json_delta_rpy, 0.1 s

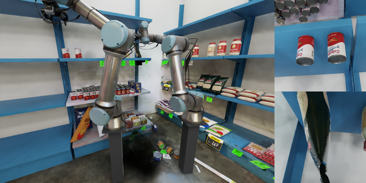R 702 49 1013, 93 14 -34, -20 97 -14, 75. L 199 656 1051, 84 14 -53, -17 99 0, 66. Camera -771 231 794, 96 -12 -26, -13 -99 -1

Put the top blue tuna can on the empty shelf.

{"right": {"position": {"x": -0.7, "y": 0.0, "z": 0.5}, "grip": 0.87}}
